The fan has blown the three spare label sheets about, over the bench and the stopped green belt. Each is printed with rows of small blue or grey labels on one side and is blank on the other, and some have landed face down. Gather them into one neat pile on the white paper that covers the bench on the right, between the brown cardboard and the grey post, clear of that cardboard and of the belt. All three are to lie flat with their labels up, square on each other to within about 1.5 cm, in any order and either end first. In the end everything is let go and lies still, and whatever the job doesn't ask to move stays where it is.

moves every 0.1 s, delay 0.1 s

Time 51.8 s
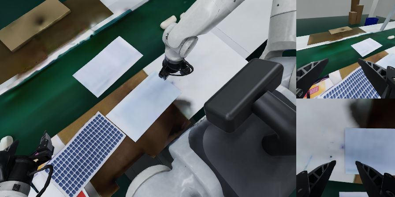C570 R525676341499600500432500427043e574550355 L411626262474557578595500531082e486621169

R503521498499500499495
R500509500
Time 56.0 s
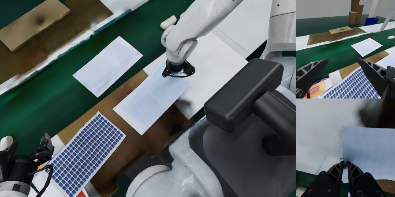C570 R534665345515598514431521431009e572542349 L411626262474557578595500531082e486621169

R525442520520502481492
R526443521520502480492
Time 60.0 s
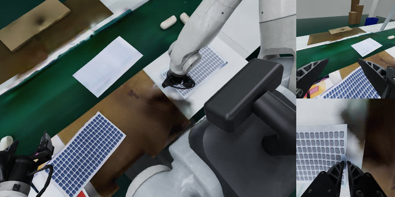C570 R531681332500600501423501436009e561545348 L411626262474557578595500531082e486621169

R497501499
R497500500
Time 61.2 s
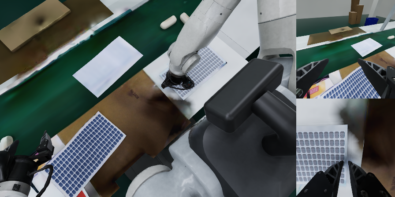C570 R530681332499600501423500436024e560546348 L411626262474557578595500531082e486621169

R496487498
R487477492499499501493
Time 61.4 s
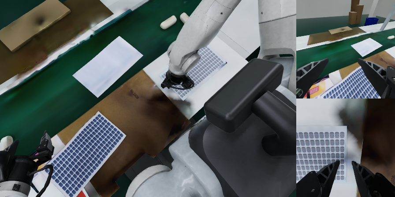C570 R529679332499600501423500436034e561544347 L411626262474557578595500531082e486621169

R479470486499498501495
R464470478499496502500
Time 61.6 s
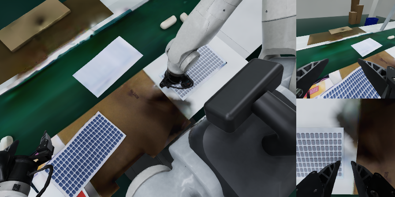C570 R527675329499600500423499436030e562541345 L411626262474557578595500531082e486621169

R454474472498495503500
R446483468498495504500
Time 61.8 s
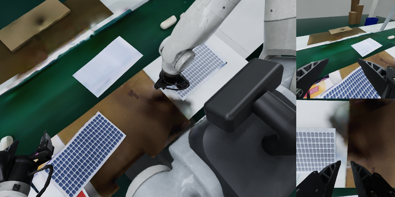C570 R516668323498600498426497433029e559539342 L411626262474557578595500531082e486621169

R443491466498495503500
R443498463497495503500
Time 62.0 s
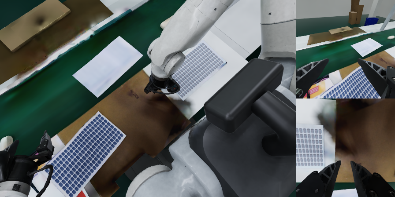C570 R505666316496600496428494431029e552540339 L411626262474557578595500531082e486621169

R441500463497495503500
R443501463497495503500
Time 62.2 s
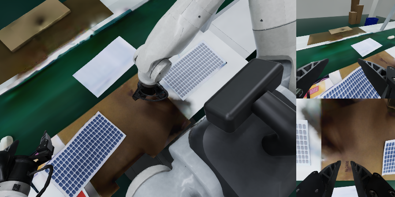C570 R493666308494600494431491429029e545543336 L411626262474557578595500531082e486621169

R441501463497495503500
R444507465497495502500
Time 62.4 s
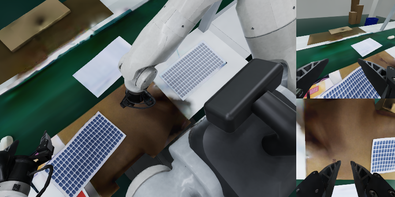C570 R484666302492599492433489427029e539546333 L411626262474557578595500531082e486621169

R444511465497496503500
R453516471497497502500
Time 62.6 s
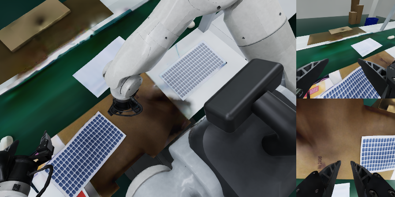C570 R472668295491599490436486425029e531551328 L411626262474557578595500531082e486621169

R460518475497497502500e476538489
R473516485e485532496
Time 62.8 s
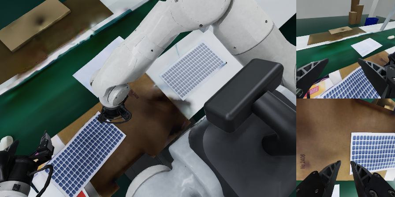C570 R461672288489599488438483423029e525560324 L411626262474557578595500531082e486621169

R484513488
R494507495
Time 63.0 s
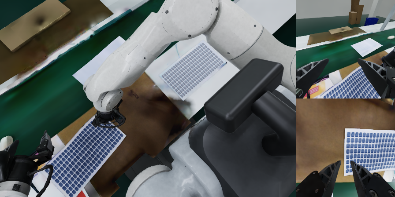C570 R457674285488598486438482423029e522565323 L411626262474557578595500531082e486621169

R499503500
R501501502
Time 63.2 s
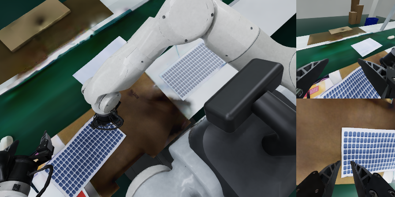C570 R457675284488598486439482423029e522566323 L411626262474557578595500531082e486621169

R501500502
R501500502
R501501502
R501501502
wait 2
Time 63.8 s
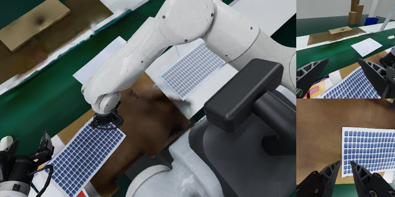C570 R457675285489598486439482423029e522566323 L411626262474557578595500531082e486621169

hold
R501506499
R502513498500499500500
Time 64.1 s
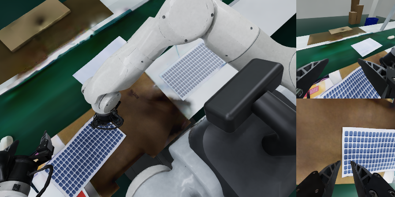C570 R457675285489598486439482423029e522566323 L411626262474557578595500531082e486621169

R502519497
R502522497
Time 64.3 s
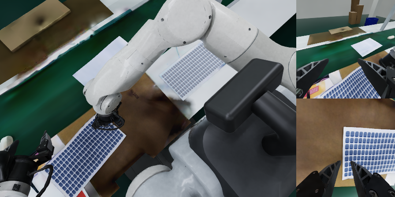C570 R458679285489598486439482422029e521568322 L411626262474557578595500531082e486621169

R501516498
R500510499
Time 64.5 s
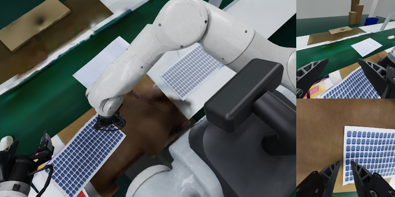C570 R458683284489598486439483422029e520570322 L411626262474557578595500531082e486621169

R499504500500500500471
R499502499500500500471
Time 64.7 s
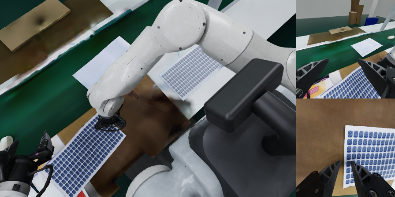C570 R458684284489598486439483423015e520571322 L411626262474557578595500531082e486621169

R499500499500500500486
R500500499500500500492
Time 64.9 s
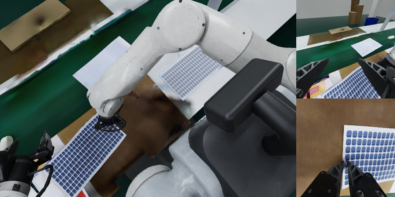C570 R458684284489598486439483423009e520571322 L411626262474557578595500531082e486621169

R500500499500500500492
R500500499500500500492
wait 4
R500494500
R502488501
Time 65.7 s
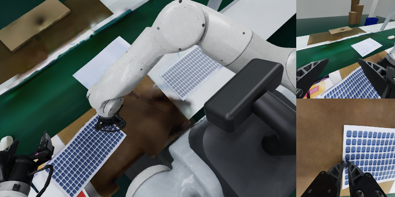C570 R458684284489599486439483422009e520571322 L411626262474557578595500531082e486621169

R510481508
R519478514501501500492
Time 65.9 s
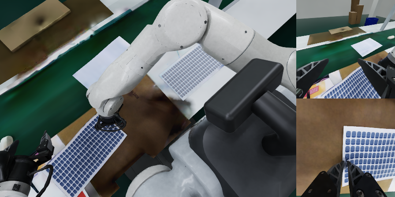C570 R459681285490599487439483422009e521569323 L411626262474557578595500531082e486621169

R532479523501502499492
R543482529501503499492
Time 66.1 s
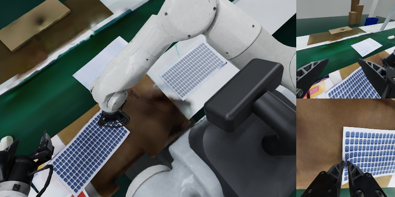C570 R466676290490599487438484423009e526562328 L411626262474557578595500531082e486621169

R551487535502503499492
R556491537502503498492e538477530
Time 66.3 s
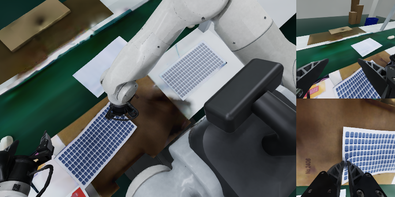C570 R473674295490599489436485425009e531558332 L411626262474557578595500531082e486621169

R557493538502503497492e541480528
R557493537502503498492
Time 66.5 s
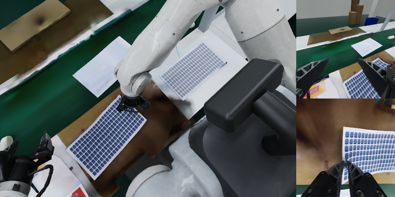C570 R488672305492599491434488426009e541552339 L411626262474557578595500531082e486621169

R556492537502504498492
R557492538502504498492
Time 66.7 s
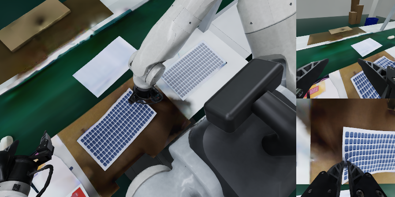C570 R499670313493599493432490428009e550548344 L411626262474557578595500531082e486621169

R556493538502503498492
R556493537501504498492
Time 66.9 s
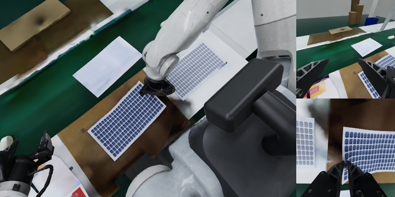C570 R510669321494600495430492429009e560544347 L411626262474557578595500531082e486621169

R555494538501504498492
R555495538501503498492
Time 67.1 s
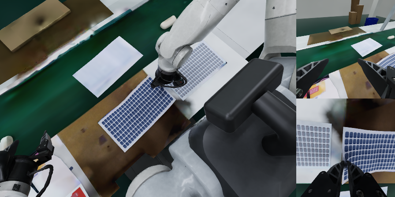C570 R522667329495600496429494430009e572542348 L411626262474557578595500531082e486621169

R554498539501503498492
R554500540501503499492
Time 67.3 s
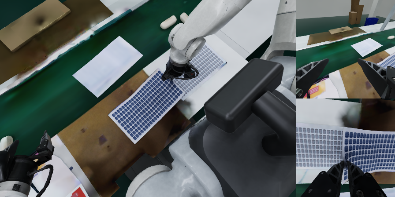C570 R533667338497600497428495431009e583540349 L411626262474557578595500531082e486621169

R554502540501503499492
R553502540501503499492
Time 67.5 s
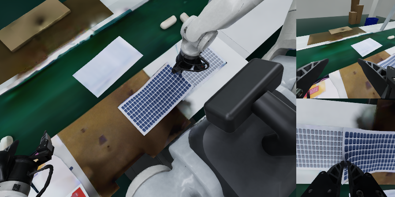C570 R541667344497600498427496431009e591540348 L411626262474557578595500531082e486621169

R552502542501502499492
R552503543501503499492
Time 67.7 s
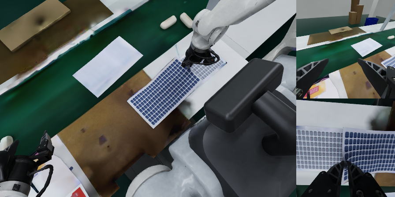C570 R555668354498600498427498431009e603541346 L411626262474557578595500531082e486621169

R552505543501503499492
R552507543e530510492
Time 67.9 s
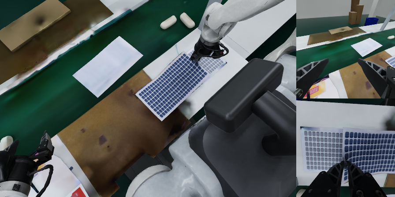C570 R565669363499600499427498432009e610542344 L411626262474557578595500531082e486621169

R551512542e525514497
R549516541501503499492
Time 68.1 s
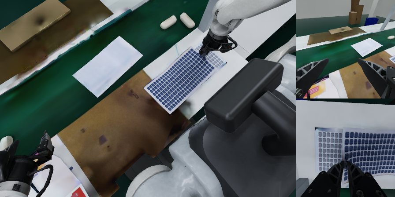C570 R573671370499600499427499432009e613543343 L411626262474557578595500531082e486621169

R542518535
R536520529
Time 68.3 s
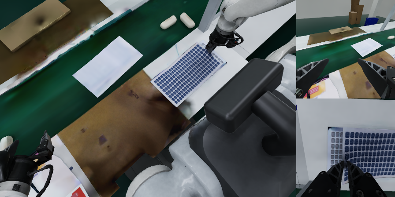C570 R582674378499600500426500433009e617547344 L411626262474557578595500531082e486621169

R525519519
R517516513
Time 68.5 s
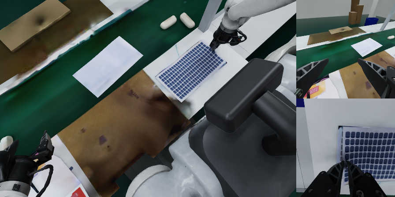C570 R590679384500600500425500434009e618551346 L411626262474557578595500531082e486621169

R508511506
R503507504
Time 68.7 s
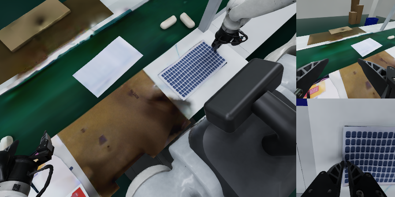C570 R592681386500600500425500434009e619553346 L411626262474557578595500531082e486621169

R500503501
hold
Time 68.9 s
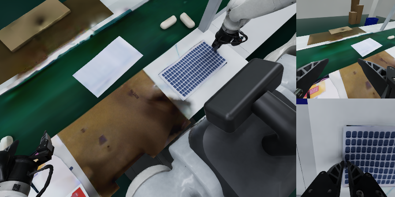C570 R592682386500600500425500434009e619554347 L411626262474557578595500531082e486621169

hold
hold
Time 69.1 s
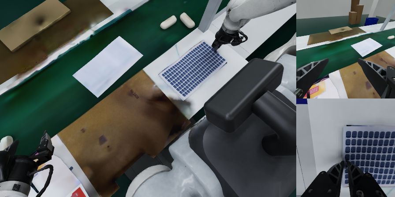C570 R592682386500600500425500434009e619554347 L411626262474557578595500531082e486621169

R499500500500499501529
R499499500500499501529
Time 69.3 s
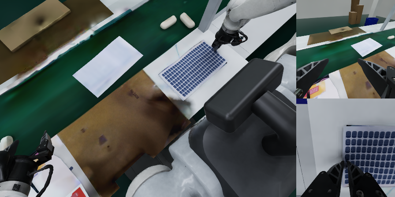C570 R592682386500600500425500433016e619554347 L411626262474557578595500531082e486621169

R499493500500500500521
R496487500
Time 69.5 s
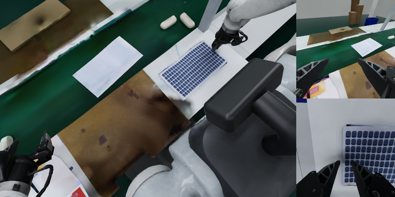C570 R592681386500600500425500434036e619553346 L411626262474557578595500531082e486621169

R484477502
R474469502501499501500
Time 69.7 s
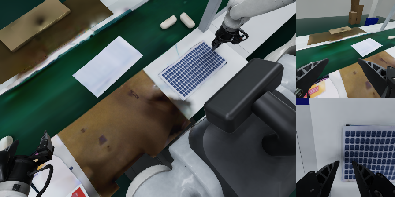C570 R591678386500600500425500434037e618551346 L411626262474557578595500531082e486621169

R456469505502498502500
R445473505502497502500
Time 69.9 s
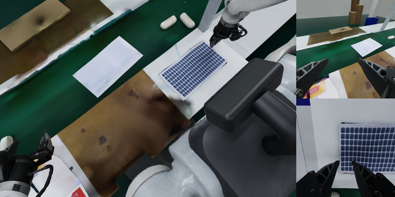C570 R582670387499600501425500434037e616548345 L411626262474557578595500531082e486621169

R436483505502496502500e468492511
R432491505502496502500e458494516
